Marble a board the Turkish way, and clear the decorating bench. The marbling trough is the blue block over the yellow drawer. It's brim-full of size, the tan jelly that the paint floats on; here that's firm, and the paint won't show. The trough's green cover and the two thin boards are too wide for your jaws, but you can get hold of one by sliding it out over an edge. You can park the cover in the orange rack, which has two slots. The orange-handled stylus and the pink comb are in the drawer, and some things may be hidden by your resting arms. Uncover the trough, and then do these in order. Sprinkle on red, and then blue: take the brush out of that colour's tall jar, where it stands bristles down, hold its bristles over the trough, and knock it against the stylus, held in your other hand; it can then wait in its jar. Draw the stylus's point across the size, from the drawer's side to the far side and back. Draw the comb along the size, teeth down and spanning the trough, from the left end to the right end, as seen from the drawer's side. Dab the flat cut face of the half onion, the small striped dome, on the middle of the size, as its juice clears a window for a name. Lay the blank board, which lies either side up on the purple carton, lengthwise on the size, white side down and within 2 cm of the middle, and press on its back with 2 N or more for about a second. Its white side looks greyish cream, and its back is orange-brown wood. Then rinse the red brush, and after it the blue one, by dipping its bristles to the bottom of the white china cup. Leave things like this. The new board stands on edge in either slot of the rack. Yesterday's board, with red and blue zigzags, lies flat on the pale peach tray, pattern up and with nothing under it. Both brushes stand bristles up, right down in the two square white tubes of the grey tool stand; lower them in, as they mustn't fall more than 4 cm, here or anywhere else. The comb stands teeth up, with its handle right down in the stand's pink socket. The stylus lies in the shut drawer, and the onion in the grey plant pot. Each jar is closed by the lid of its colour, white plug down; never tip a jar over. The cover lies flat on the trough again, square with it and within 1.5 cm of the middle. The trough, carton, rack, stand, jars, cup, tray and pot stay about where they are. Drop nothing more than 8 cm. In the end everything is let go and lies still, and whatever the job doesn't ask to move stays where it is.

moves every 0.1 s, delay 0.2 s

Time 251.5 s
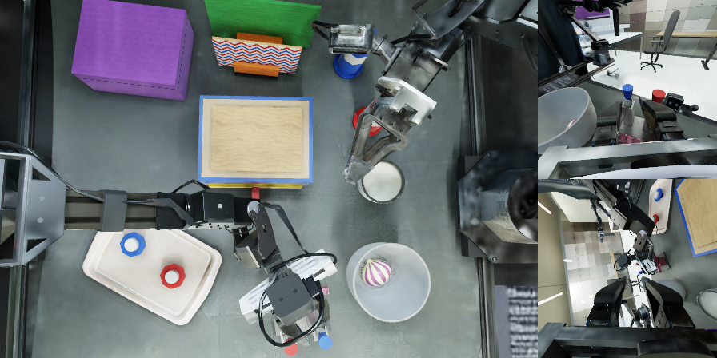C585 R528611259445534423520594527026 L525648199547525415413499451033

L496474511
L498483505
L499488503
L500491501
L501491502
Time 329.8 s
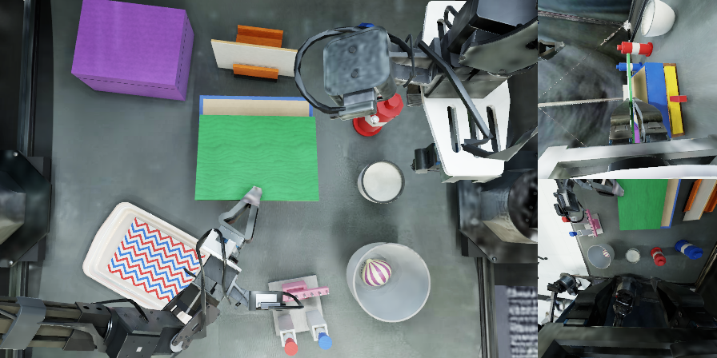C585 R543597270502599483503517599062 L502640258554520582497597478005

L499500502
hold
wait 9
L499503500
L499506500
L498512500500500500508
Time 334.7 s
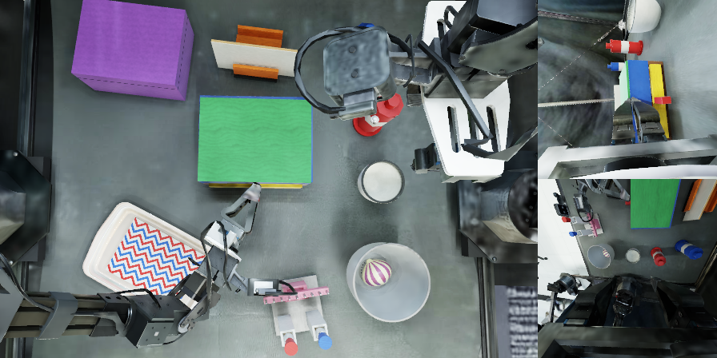C585 R543597270502599483503517599062 L501652260554520581498598478000

L502471486499500499522
L502471488499501499512
L502482494499501499506
L502490496
L502496495
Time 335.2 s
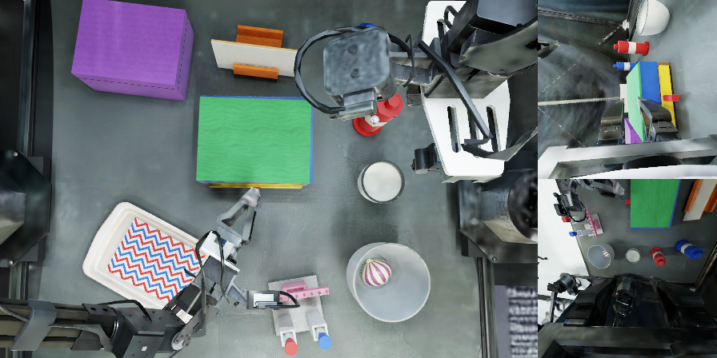C585 R543597270502599483503517599062 L501643257554520582498597478024

L502498495
L502498496
L502498495
L501499497
L501498497
hold
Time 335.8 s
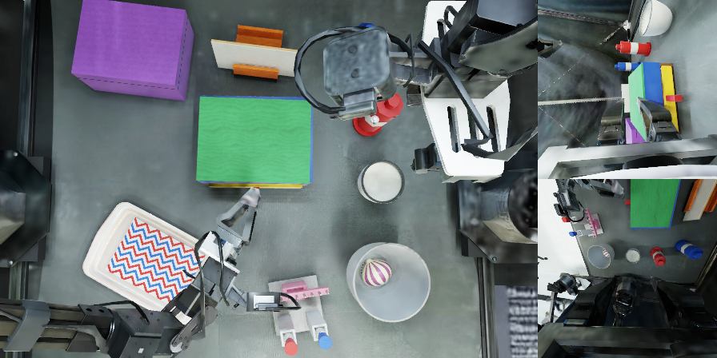C585 R543597270502599483503517599062 L501641257554520582499597477024

hold
hold
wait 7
L500490500500499500513
L500481500500499500513
L500464500500500500531
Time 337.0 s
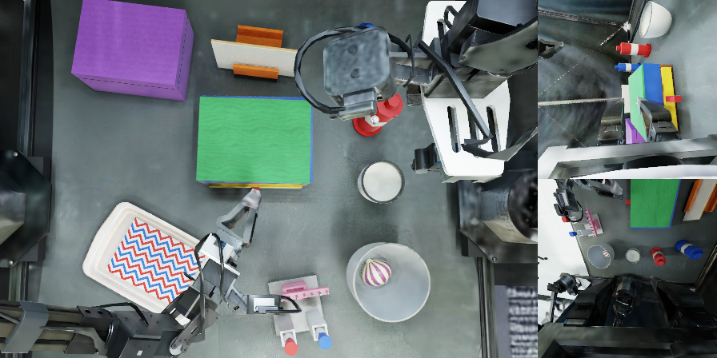C585 R543597270502599483503517599062 L501641256554520582499597477027

L500451501500500500525
L500454500500500499515
L500464501
L499482501
L499492500
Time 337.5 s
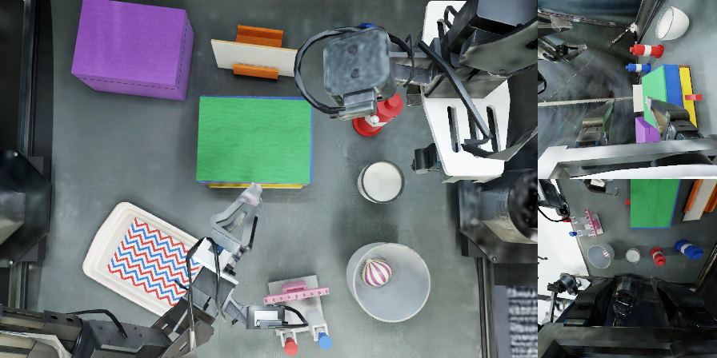C585 R543597270502599483503517599062 L501623256554520582498597477061

hold
hold
hold
hold
hold
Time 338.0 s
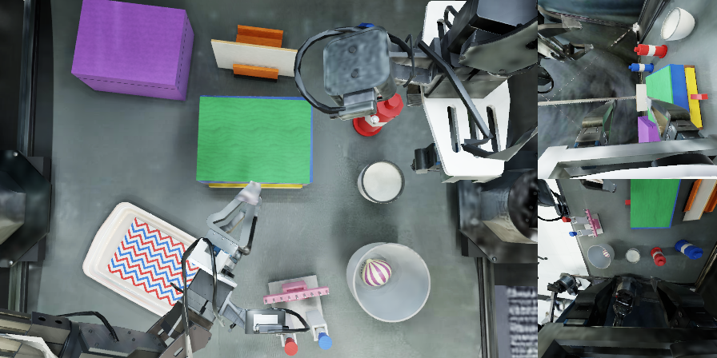C585 R543597270502599483503517599062 L501621256554520582499597477061

hold
hold
hold
hold
hold
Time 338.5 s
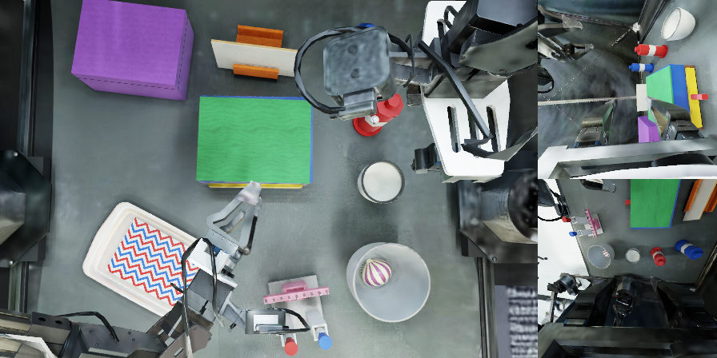C585 R543597270502599483503517599062 L501621256554520582499597477061

hold
hold
hold
hold
hold
